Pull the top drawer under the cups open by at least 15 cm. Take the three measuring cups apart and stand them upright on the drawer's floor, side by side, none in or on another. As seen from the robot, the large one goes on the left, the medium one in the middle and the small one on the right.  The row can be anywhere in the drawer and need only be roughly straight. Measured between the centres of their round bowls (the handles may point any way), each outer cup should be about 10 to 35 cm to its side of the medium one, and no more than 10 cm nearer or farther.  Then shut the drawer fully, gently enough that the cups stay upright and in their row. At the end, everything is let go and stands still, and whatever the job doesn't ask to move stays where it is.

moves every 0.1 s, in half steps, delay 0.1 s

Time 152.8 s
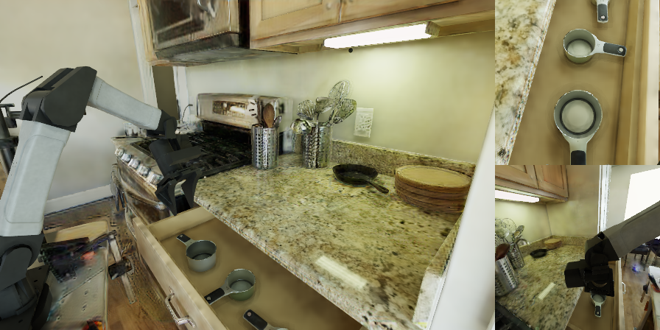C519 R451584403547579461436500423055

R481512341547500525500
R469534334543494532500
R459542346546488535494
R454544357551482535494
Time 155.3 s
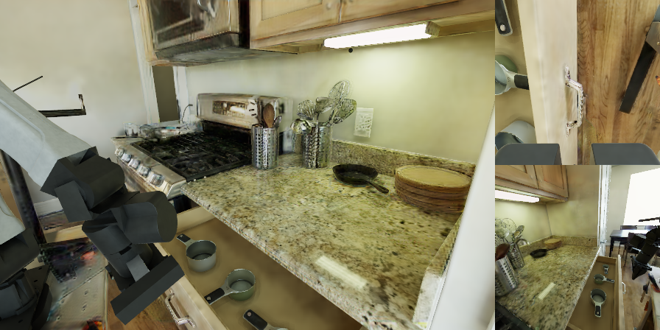C519 R448592346516596521426526438001

R519620484468504520500
R528610483476506504500
R525578486485506496500
R502560492489504501500
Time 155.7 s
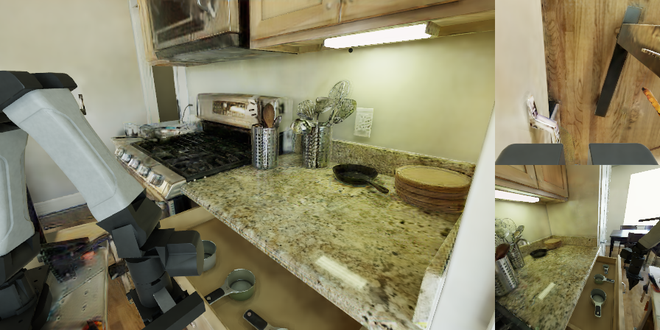C519 R450613345505600509424509436000

R497532497493502502500
R504514499
R520504510497502495500
R534502520500502492500
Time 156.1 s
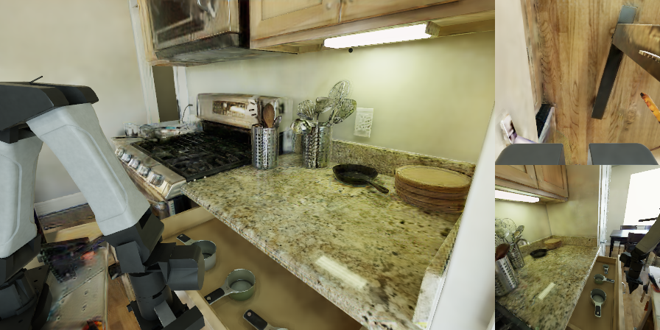C519 R448618344502600507423506436000

R546502529503502488500
R557500534504502485500
R581494551510502478500
R598492566515504475500
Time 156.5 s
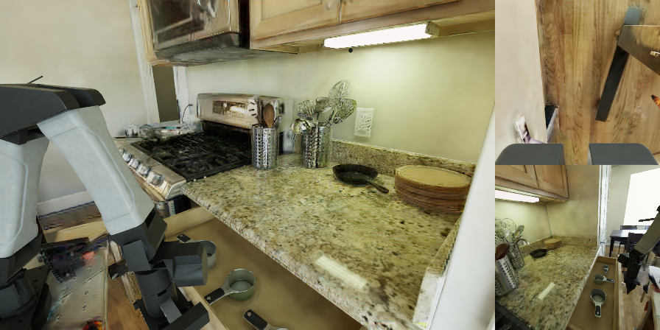C519 R451620347505600507424509436000

R616490584522504471500
R636490601529504462500
R646490610531504461500
R643490607531506463500
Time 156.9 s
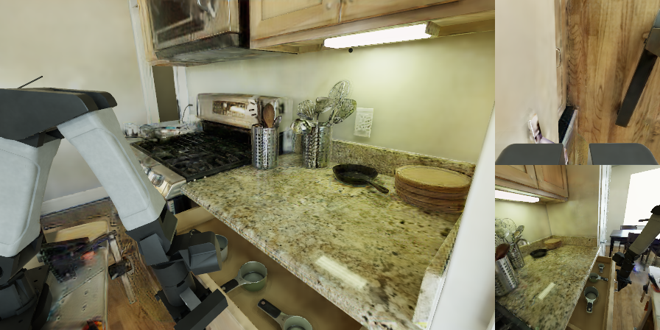C519 R463620357517597516427523436000

R631488598530508467500
R622488591527508470500
R604488576521508477500
R592490566515508481500
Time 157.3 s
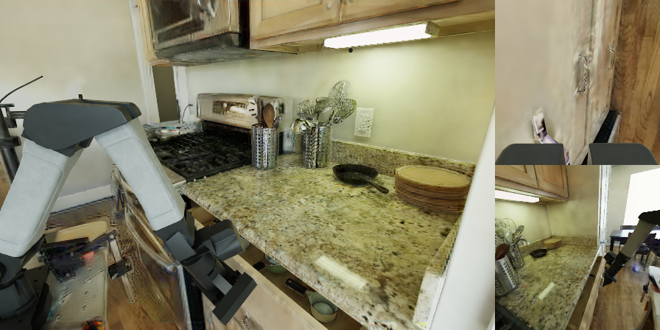C519 R480620372533589531433545441000

R578490555509508488500
R570492546505508491500
R564492540502506492500
R560492537502506494500
